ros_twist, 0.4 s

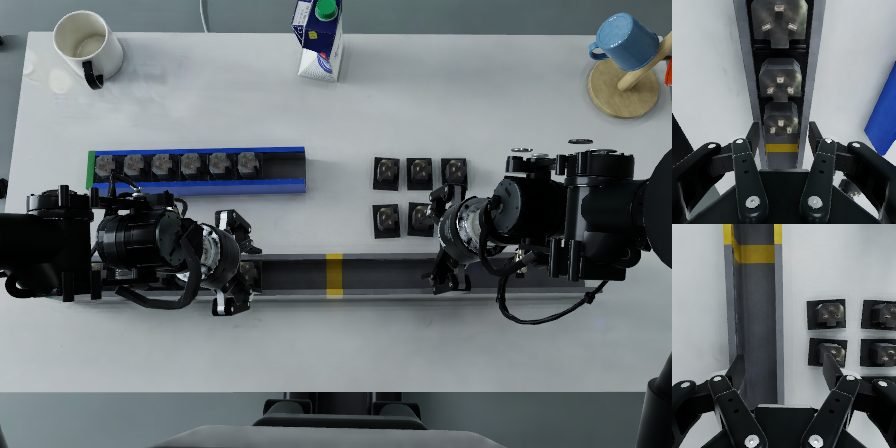R 302 -143 87, 1 25 -97, 100 -2 1, 78. L 276 108 76, 1 -31 -95, 100 0 1, 55. Camera 149 -1 904, 23 -1 -97, -1 -100 1

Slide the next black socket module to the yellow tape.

right_twist: {linear: {x: -0.050, y: 0.040, z: -0.019}, angular: {x: 0.00, y: 0.00, z: 0.00}}
right_gripper: {position: 0.078}
left_twist: {linear: {x: -0.002, y: 0.015, z: -0.002}, angular: {x: 0.01, y: 0.01, z: 0.00}}
left_gripper: {position: 0.046}
